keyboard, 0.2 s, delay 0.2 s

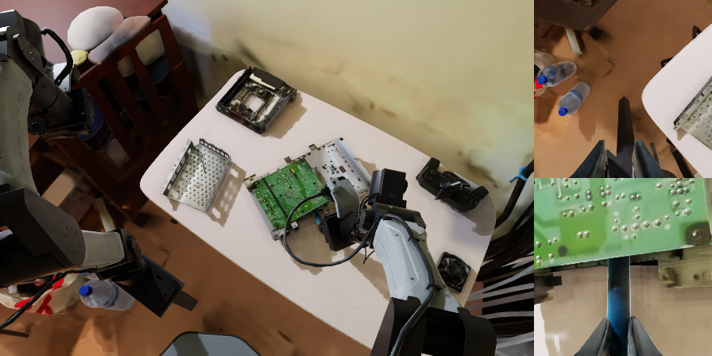R 126 742 234, -42 86 30, 87 28 41, 13. L -356 578 375, -5 98 18, 97 0 25, 18. Camera 789, 0 90 43, 100 0 0

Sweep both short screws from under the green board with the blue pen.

R> w1 e1 x13
